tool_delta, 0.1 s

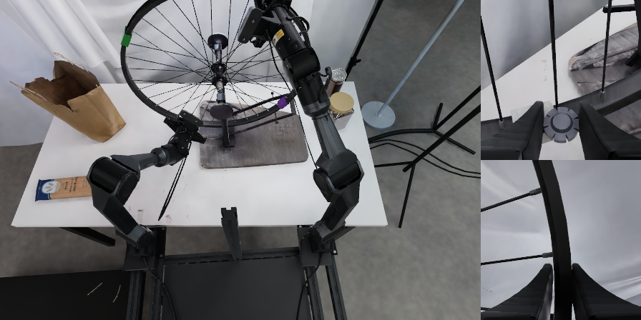R 39 391 633, -34 -10 93, 42 -90 5, 13. L -215 861 612, 3 47 88, 83 49 -29, 28. Camera 1021, -2 89 46, 100 2 0

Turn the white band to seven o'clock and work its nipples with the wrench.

R500500500500500500496 L500499499512500496472
